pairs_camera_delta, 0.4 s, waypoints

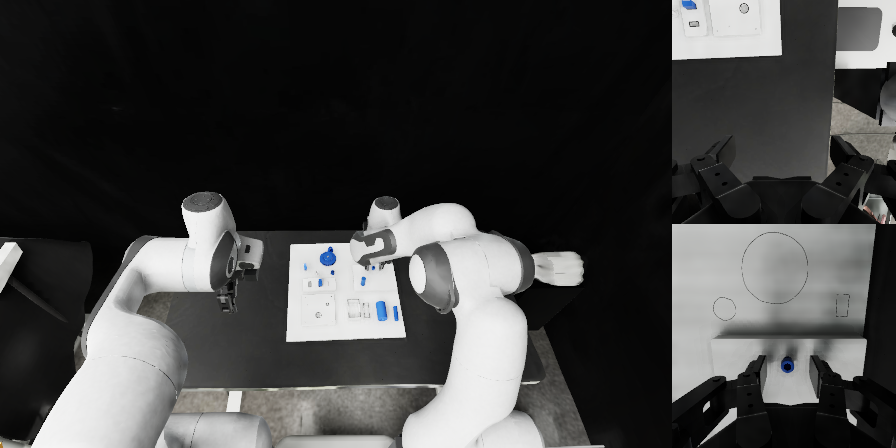R 137 151 1256, -3 65 76, 100 -2 5, 39. L -251 175 878, -3 66 75, 1 75 -66, 85. Camera 1093, 2 -65 -76

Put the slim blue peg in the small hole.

R: position x=+0 y=+1 z=+0 rotation rx=-0.1 ry=+0.0 rz=+0.0 grip=-39
